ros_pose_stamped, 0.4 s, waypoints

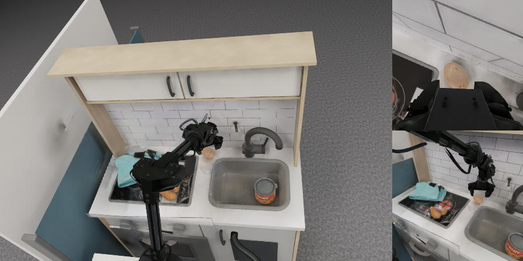R 403 -67 60, 33 12 -94, 36 -93 0, 48. Camera -210 -242 855, 64 21 -74, 11 -98 -18
pose: {position: {x: 0.4028, y: -0.0665, z: 0.0598}, orientation: {x: -0.968, y: -0.178, z: -0.174, w: 0.031}}
gripper: {position: 0.0485}

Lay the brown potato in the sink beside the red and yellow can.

pose: {position: {x: 0.4150, y: -0.0584, z: 0.0210}, orientation: {x: -0.967, y: -0.180, z: -0.174, w: 0.035}}
gripper: {position: 0.0487}
